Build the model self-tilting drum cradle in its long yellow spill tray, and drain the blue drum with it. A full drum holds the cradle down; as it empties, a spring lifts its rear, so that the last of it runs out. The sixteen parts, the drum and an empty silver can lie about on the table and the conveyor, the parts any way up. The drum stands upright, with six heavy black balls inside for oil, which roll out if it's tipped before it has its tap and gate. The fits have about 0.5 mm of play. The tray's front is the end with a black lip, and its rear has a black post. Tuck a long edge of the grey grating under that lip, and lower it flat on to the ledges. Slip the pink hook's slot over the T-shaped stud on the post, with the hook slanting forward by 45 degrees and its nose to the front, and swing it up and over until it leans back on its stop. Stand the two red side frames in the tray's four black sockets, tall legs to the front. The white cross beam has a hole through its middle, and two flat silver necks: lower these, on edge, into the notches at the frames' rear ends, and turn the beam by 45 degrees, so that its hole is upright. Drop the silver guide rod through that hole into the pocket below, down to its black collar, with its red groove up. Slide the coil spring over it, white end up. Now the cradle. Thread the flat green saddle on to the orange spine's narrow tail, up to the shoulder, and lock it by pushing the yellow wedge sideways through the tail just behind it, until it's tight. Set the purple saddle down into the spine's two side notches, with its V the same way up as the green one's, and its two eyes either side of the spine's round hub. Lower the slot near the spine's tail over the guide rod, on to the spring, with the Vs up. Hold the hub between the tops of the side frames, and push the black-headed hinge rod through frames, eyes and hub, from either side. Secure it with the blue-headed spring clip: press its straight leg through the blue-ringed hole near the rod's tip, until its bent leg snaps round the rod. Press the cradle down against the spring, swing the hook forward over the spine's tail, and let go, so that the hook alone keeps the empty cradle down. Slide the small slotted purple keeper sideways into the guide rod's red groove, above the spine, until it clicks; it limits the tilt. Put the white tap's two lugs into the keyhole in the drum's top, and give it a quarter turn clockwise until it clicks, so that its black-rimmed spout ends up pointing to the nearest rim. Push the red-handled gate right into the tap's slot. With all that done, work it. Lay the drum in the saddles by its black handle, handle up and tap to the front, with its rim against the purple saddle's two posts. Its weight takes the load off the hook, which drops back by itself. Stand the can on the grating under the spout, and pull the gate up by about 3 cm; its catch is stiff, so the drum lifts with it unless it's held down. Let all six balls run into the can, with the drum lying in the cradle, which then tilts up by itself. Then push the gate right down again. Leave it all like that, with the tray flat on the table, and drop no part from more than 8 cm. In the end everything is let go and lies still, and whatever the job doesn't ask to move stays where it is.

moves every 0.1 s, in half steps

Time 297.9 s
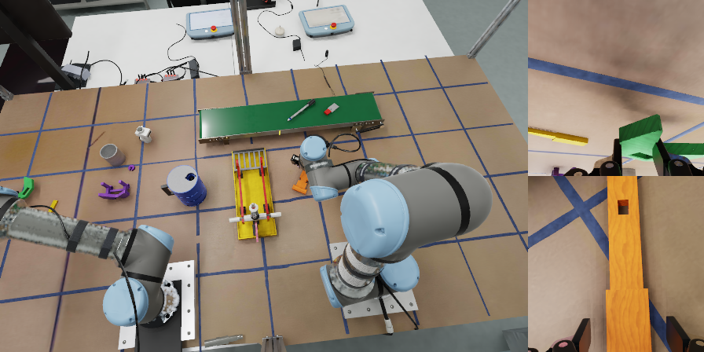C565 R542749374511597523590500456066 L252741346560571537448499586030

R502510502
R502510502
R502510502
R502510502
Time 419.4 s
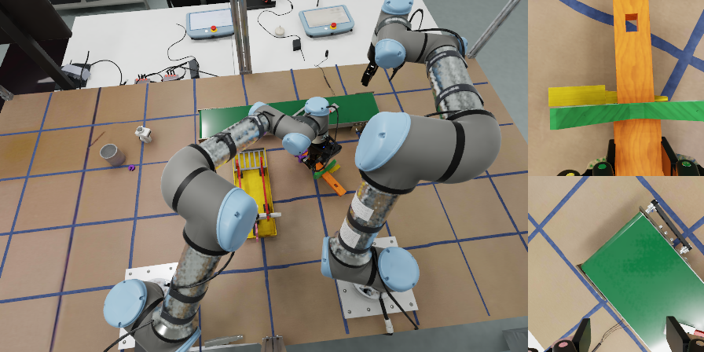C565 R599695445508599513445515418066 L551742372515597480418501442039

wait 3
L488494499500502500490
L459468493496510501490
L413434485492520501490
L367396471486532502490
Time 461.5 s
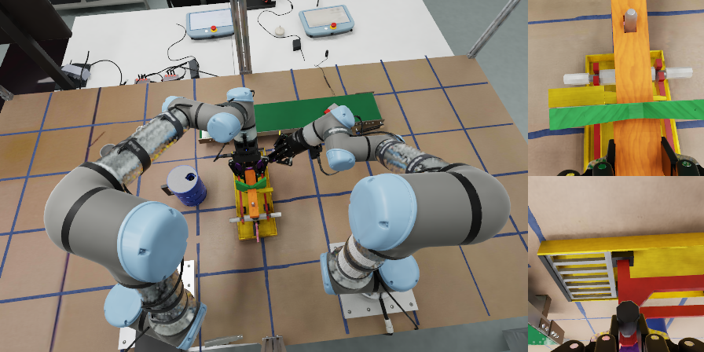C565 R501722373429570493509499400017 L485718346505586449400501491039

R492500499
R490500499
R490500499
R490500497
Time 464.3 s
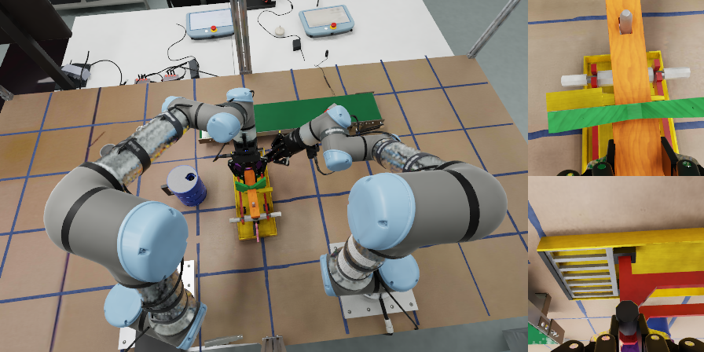C565 R499722373429570493509499400018 L484718345505586449400500491039

R495500495 L500500500500500500526
R495500495 L500500500500500500526
R495500495 L500500500500500500526
R497500496 L501490506500500500525
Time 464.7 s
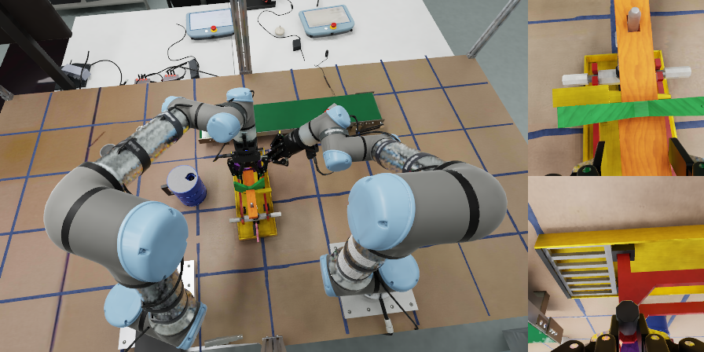C565 R498722373429570493509499400018 L485718345505586449400500491061

L499480512500500500509
L498470518
L497464522
L497460524
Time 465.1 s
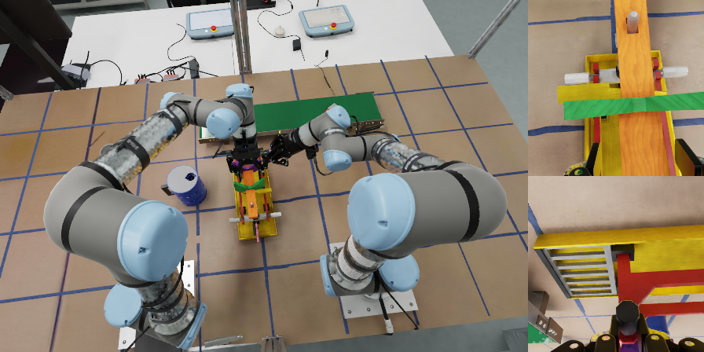C565 R498722373429570493509499400017 L484715347505586449400500491065

L497458524
L497458524
L497458524
L497458524
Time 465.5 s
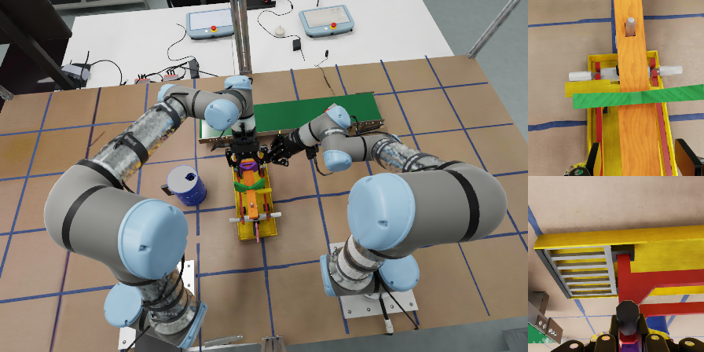C565 R498722373429570493509499400018 L484710350505586449400500491065

L497456524
L498466518
L499478512
L499488508
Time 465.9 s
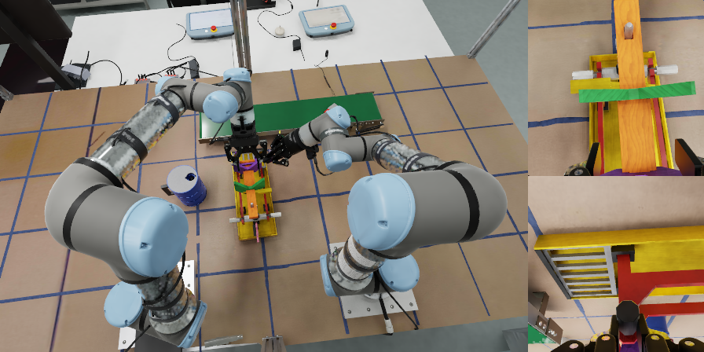C565 R498722373429570493509499400018 L484706353505586449400500491065

L500494504
hold
hold
hold
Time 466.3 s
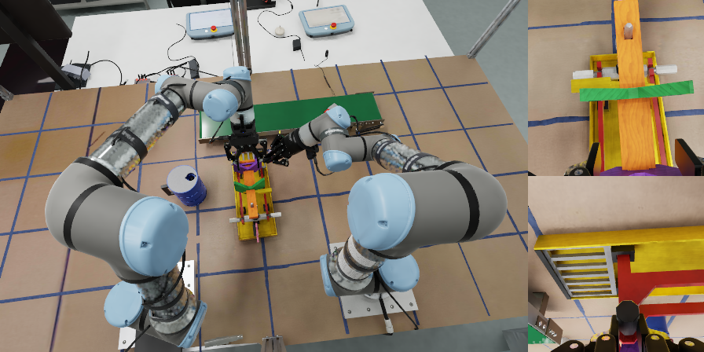C565 R498722373429570492509499400018 L484705353505586449400500491065

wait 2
R498498500
hold
R496498500
R496498500
R494498499
R494500499
R496500500
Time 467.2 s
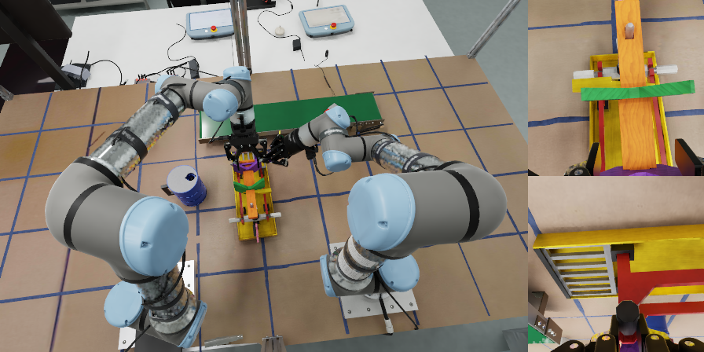C565 R497722372429570492509499400017 L484705353505586449400500491065

hold
hold
hold
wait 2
R500500500500498500529
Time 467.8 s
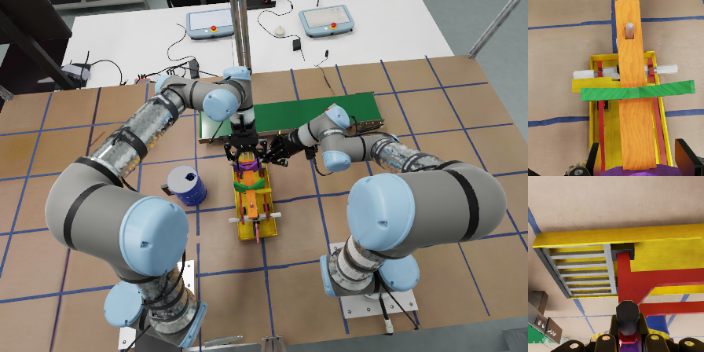C565 R497722372429570493509499400017 L484705353505586449400500491065

R500500500500498500529
R500500500500498500529
R500500500500500500529
R500498502500500500520
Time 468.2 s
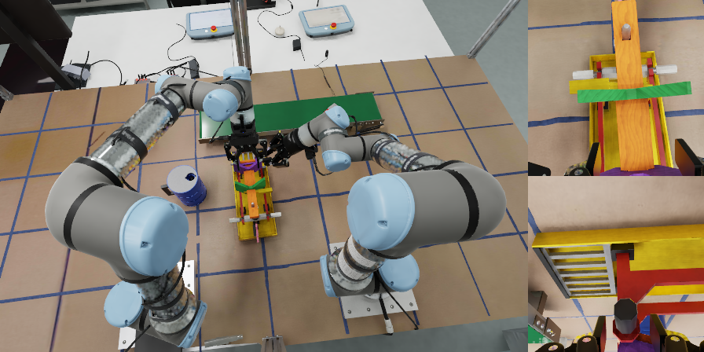C565 R497722372429570492510499401043 L484705353505586449400500491065

R500498502500500500505
hold
hold
hold
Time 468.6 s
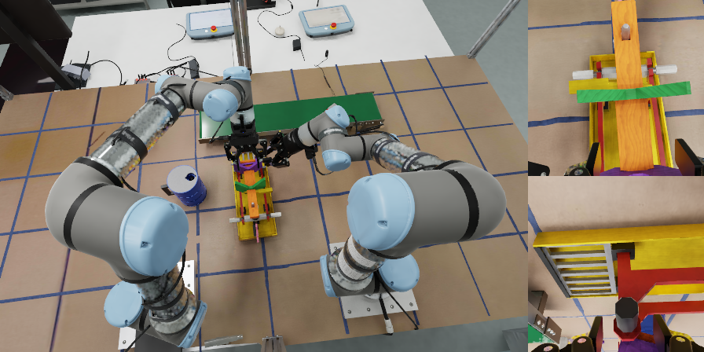C565 R497722372429570492510499401046 L484705353505586449400500491065

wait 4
R508492499
R516484500
R526476501
R532468504
R534466504
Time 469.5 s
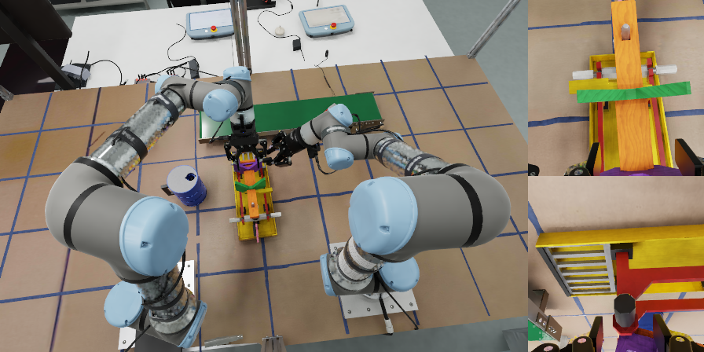C565 R499720372429570492510499401046 L484705353505586449400500491065

R536464504
R536464504
R532468506
R524476505
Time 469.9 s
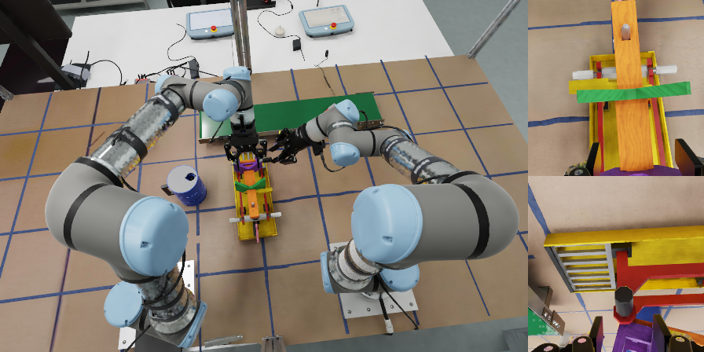C565 R503716373429570492510499401046 L484705353505586449400500491065

R516484504
R510490503
R506494501
R504498500
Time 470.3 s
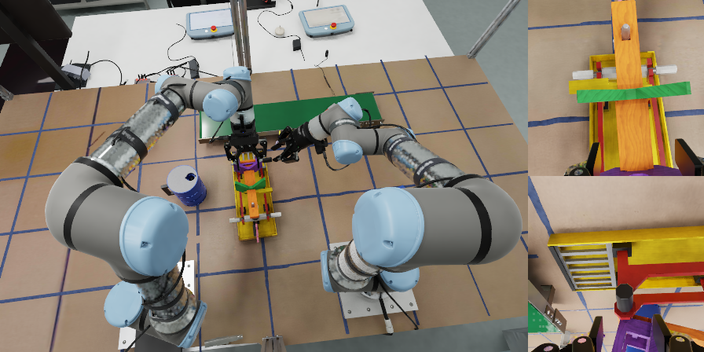C565 R505714373429570492510499401046 L484705353505586449400500491065

hold
hold
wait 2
R510506503498504498500
R541520513495512489500
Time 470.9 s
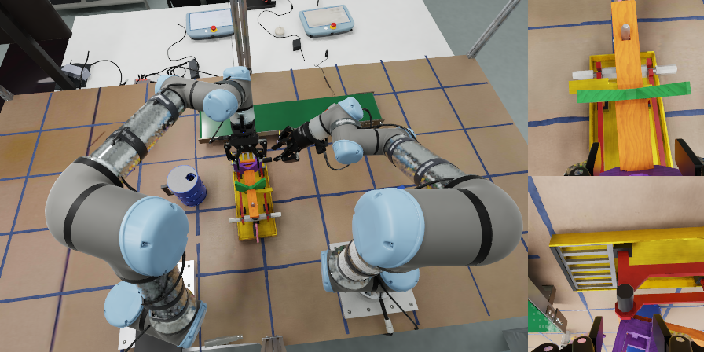C565 R506714373429570492510499400046 L484705353505586449400500491065

R590540525491522477500
R648560539485534462500
R712576545480548449500
R771586540474560436500
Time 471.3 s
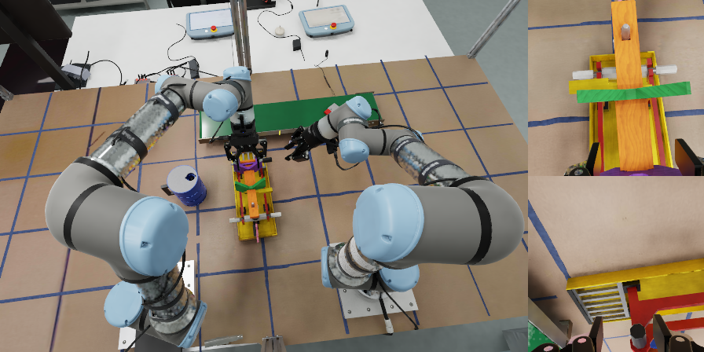C565 R521721378439579497496493400046 L484705353505586449400500491065

R726568528478550449500
R760568514475556442500
R789562494471564438500
R735548489476552451500
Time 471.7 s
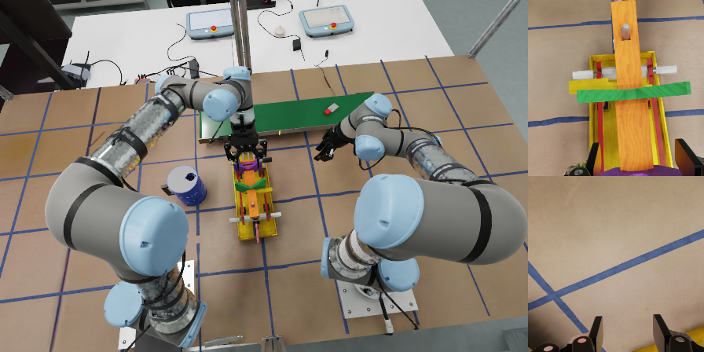C565 R553729381460592500471487405046 L484705353505586449400500491065

R768542469473560444500
R785534447469564440500
R728524452476552451500
R742516433474556448500
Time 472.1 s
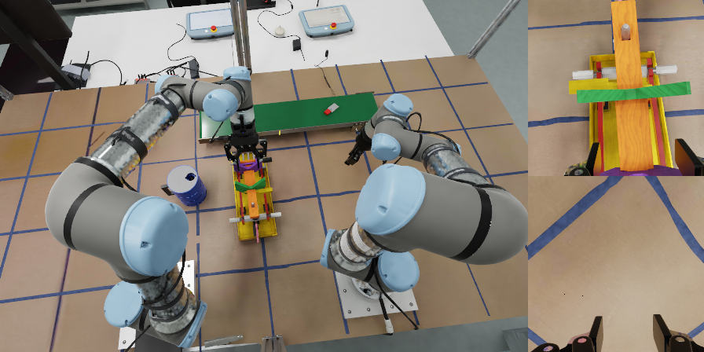C565 R584734376482598497445487417046 L484705353505586449400500491065

R738506419474556448500
R733498408474556448500
R709492407476552453500
R661490423480540463500
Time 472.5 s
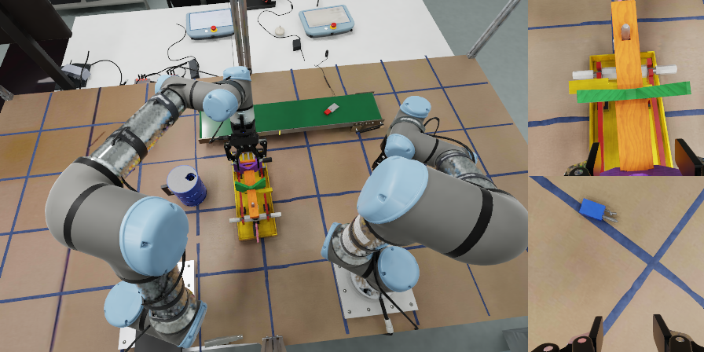C565 R611734367501599488426493433046 L484705353505586449400500491065

R606492445487526476500
R561494467492516487500
R531496482495508493500
R513498490
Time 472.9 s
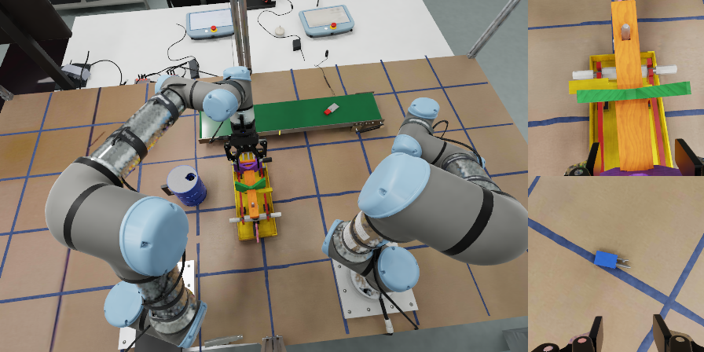C565 R621734362507598484420496440046 L484705353505586449400500491065

R505500495
hold
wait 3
R502500502500502500500
R504502500498510502500
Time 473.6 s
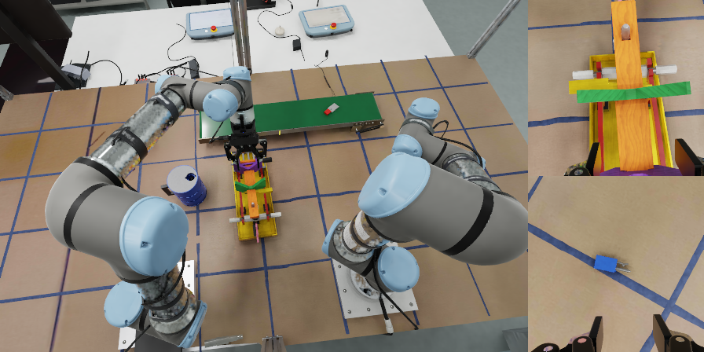C565 R622734361508598483420496440046 L484705353505586449400500491065

R510506501497522506500
R516510500493536509500
R522514499491552511500
R529518498486568514500
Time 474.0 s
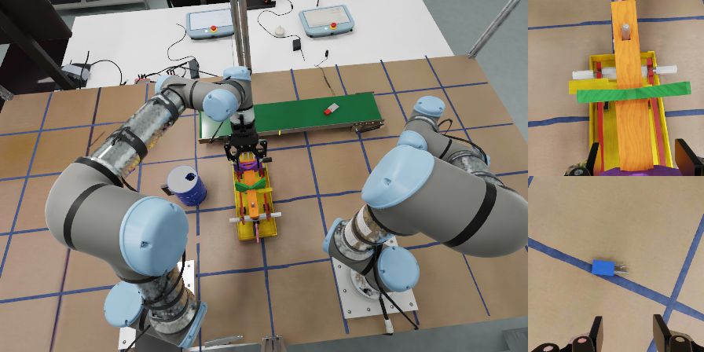C565 R624735361502598480413492452046 L484705353505586449400500491065

R535520496482582516500
R541520495476592517500
R545520494472602517500
R547520494466608516500
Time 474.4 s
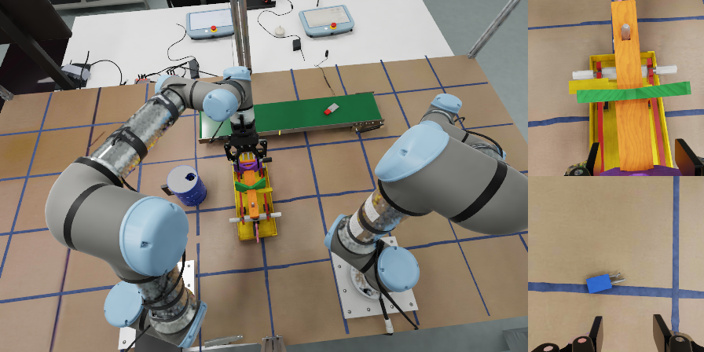C565 R628737360487595473402483488046 L484705353505586449400500491065

R549518492462614517500
R552516490456616517500
R552514490454616516500
R552510488450614516500
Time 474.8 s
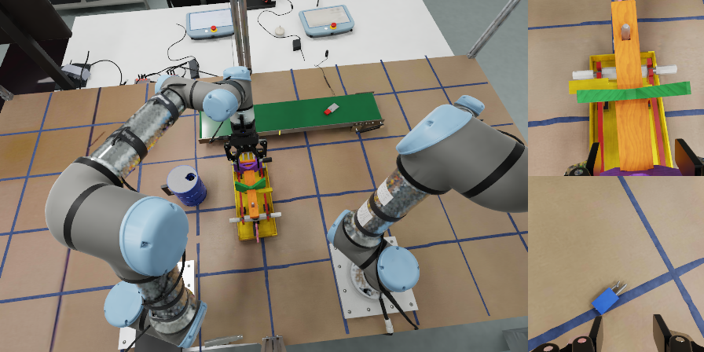C565 R634739359466589468410479538046 L484705353505586449400500491065

R552508490448608514500
R550504490448602514500
R548502490448592514500
R543502491452582512500
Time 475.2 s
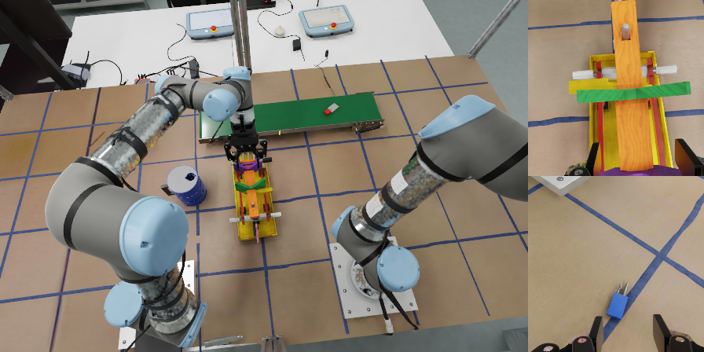C565 R640739358447579469436487576046 L484705353505586449400500491065

R537500493456570513500
R531500494465556510500
R523500497475540507500
R514500498483526506500
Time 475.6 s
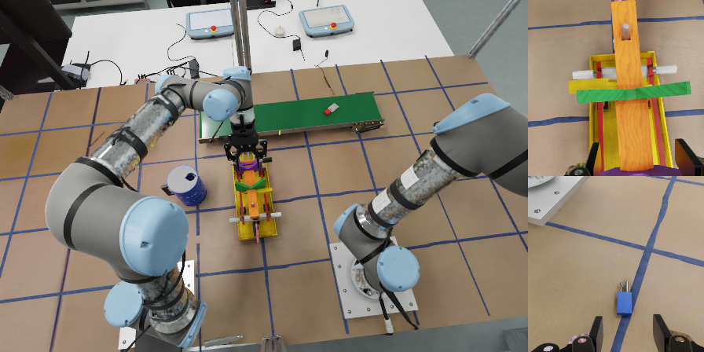C565 R644739357437572472457498590046 L484705353505586449400500491065

R508502499490514503500
R504502500496508501500
hold
hold
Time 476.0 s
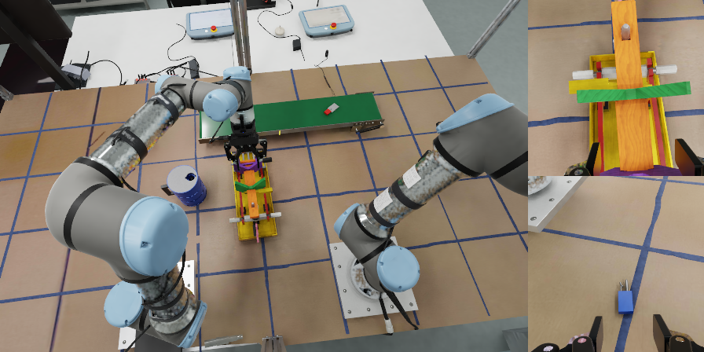C565 R645739357435571472461500592046 L484705353505586449400500491065

hold
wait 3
R491508495
R483514492
R475520489
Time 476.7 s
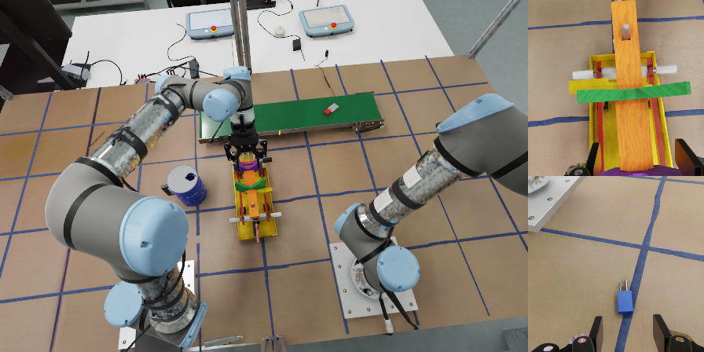C565 R645740357435571473462500592046 L484705353505586449400500491065

R473522489
R473522489
R473520489
R475518489
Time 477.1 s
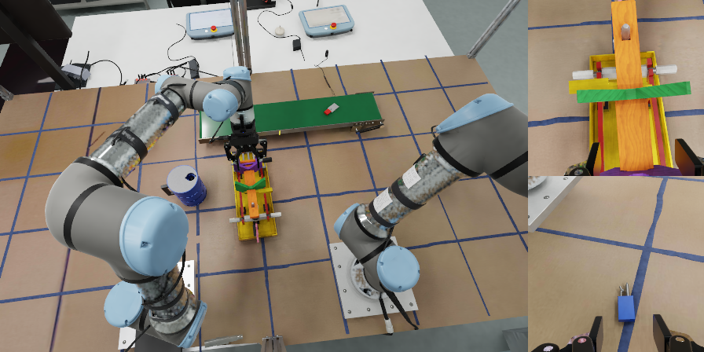C565 R642743355435571473462500592046 L484705353505586449400500491065

R477516491
R479514491
R481514494
R483512494
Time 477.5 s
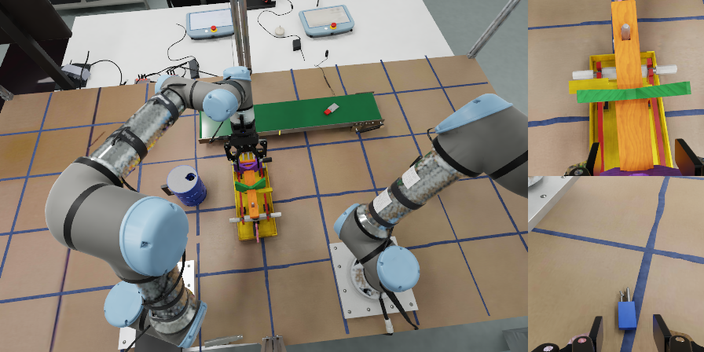C565 R639745354435571473462500592046 L484705353505586449400500491065

R487510494
R489510495
R488508497
R490508497
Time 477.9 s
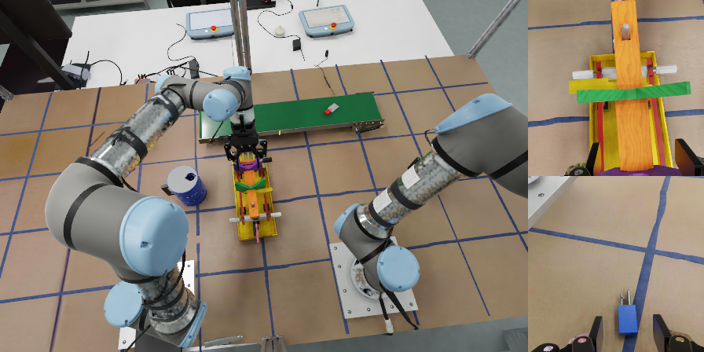C565 R637747353435571473462500592046 L484705353505586449400500491065

R490508497
R492506497
R492506497
R494504499
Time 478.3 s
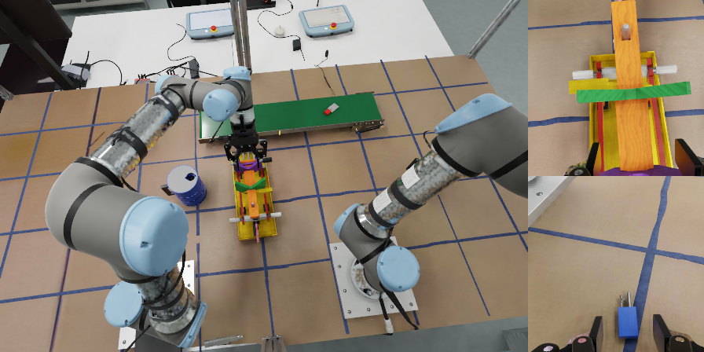C565 R636748353435571473462500592046 L484705353505586449400500491065

R494504499
R494504499
R494504497
R494504497
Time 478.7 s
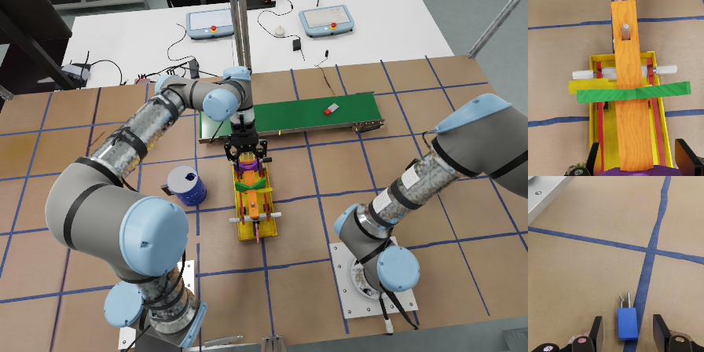C565 R636748353435571473462500592046 L484705353505586449400500491065

R494506497
R494506497
R492506497
R492506499
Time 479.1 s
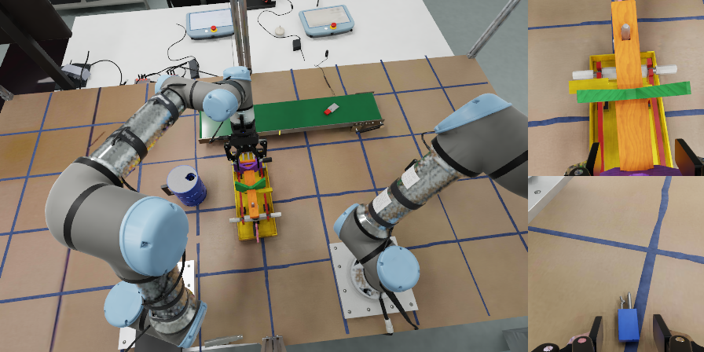C565 R636749353435571473462500592046 L484705353505586449400500491065

R492506499
R494506499
R494504499
R496502498
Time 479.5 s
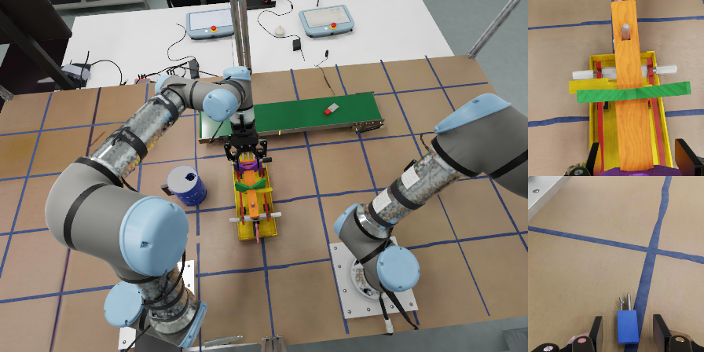C565 R635750353435571473462500592046 L484705353505586449400500491065

hold
hold
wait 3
R500500500500500500460
R500500500500500500460
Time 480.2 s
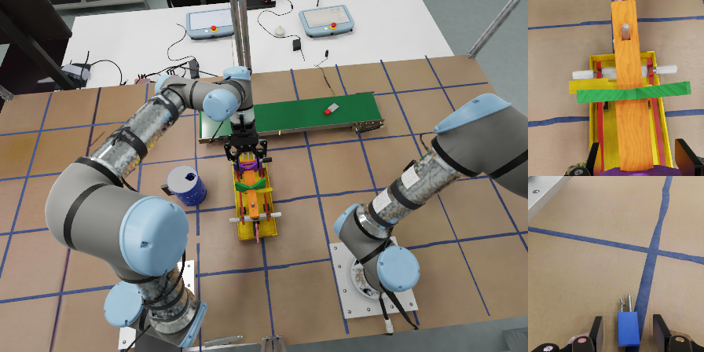C565 R635750352435571473462500592046 L484705353505586449400500491065

R500500502500500500460
hold
R500500502500500500468
R500500500500500500483
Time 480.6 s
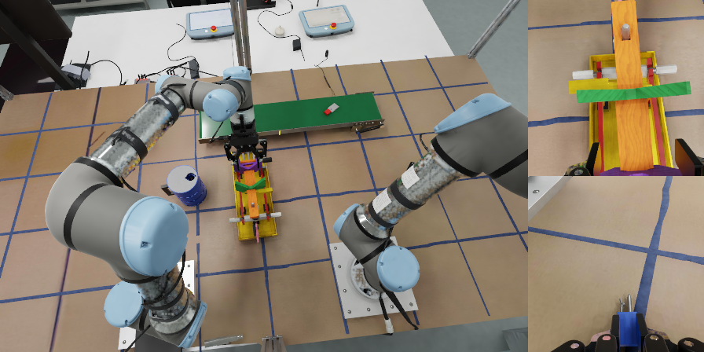C565 R634750352435571473462500592017 L484705353505586449400500491065

R500500500500500500484
R502500500500500500484
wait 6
R498488500
R500476500
R500464500
R500454500
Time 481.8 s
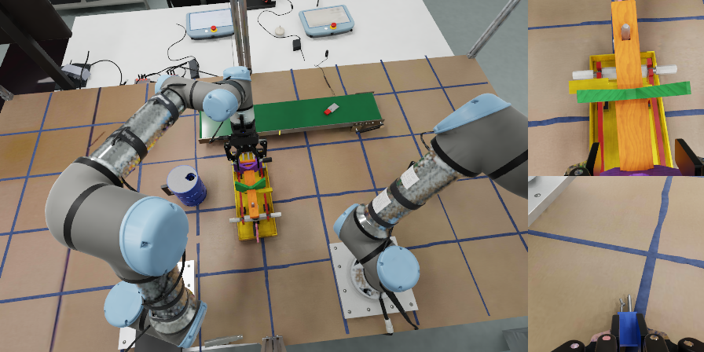C565 R634748352434570473462500592017 L484705353505586449400500491065

R500450500
R500458500
R502470500
R502480500
